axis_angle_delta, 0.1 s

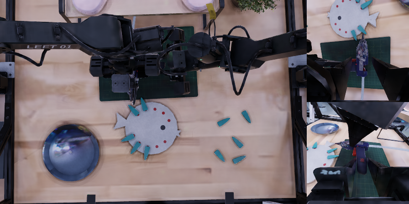R 33 -13 72, -2 85 -52, 99 9 9, 26. L 6 58 85, -24 -11 -97, 2 99 -12, 47. Camera -115 -5 844, 6 0 -100, -2 -100 0

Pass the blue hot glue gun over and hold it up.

right position: 0.0 0.0 0.0; rotation: -0.69 0.18 -0.71 0.1; gripper: 0.0
left position: -0.1 0.0 -0.7; rotation: 0.41 -0.91 -0.06 0.1; gripper: 4.6
